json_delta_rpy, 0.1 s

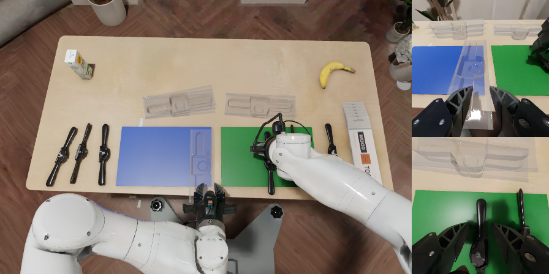R 522 -147 27, 34 3 -94, 8 -100 0, 42. L 380 40 42, 74 5 -67, 6 -100 -1, 31. Camera 293 32 854, 29 3 -96, 7 -100 -1

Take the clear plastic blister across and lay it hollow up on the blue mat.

{"right": {"position": {"x": 0.6, "y": -0.4, "z": -2.2}}, "left": {"position": {"x": 0.0, "y": 0.0, "z": -0.4}, "grip": 0.37}}
